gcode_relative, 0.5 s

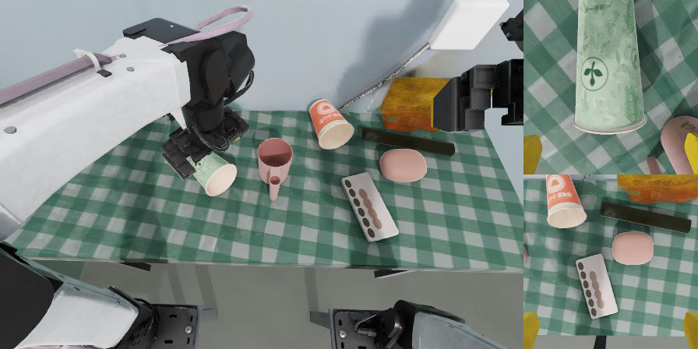R 268 -273 299, 46 0 -89, 1 -100 0, 94. L 306 117 138, 16 16 -98, 71 -70 0, 94. Camera 46 5 549, 46 2 -89, 3 -100 0

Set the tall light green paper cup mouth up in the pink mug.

T2 G91 G1 X-0.5 Y0.7 Z-2.2 A0.1 B0.3 C-0.1 S93.9
